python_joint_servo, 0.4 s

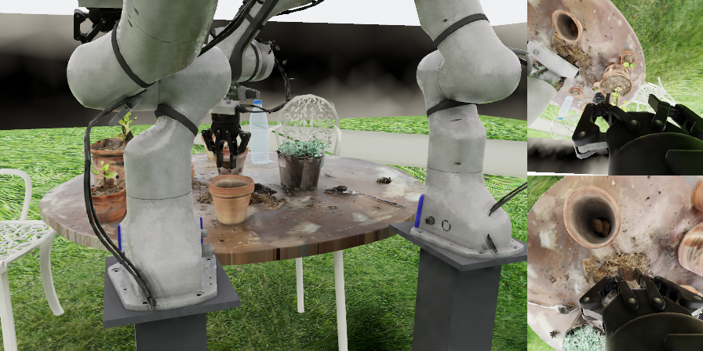R joints 81 20 -36 -125 17 141 74, 396 96 110, 2 0 -100, 67 75 2, 35. L joints 4 -62 8 -161 3 125 5, 343 365 383, 44 -1 -90, -2 100 -2, 88. Camera -778 366 358, 93 -30 -23, -30 -95 0
right.servo_j([1.416, 0.356, -0.625, -2.176, 0.305, 2.459, 1.294])
right.gripper.move(0.035)
left.servo_j([0.067, -1.086, 0.146, -2.816, 0.053, 2.183, 0.094])
left.gripper.move(0.088)

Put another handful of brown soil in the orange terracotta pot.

right.servo_j([1.615, 0.101, -0.653, -2.378, 0.098, 2.451, 1.601])
right.gripper.move(0.000)
